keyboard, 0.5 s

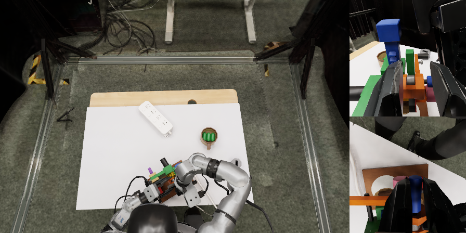R 15 991 93, -9 95 -31, -86 -23 -45, 13. L -18 968 129, 85 9 52, 51 5 -86, 28. Camera 1196, -1 92 38, 100 1 0

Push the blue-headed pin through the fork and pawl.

R> a3 r1 w5 i1 e1 x13
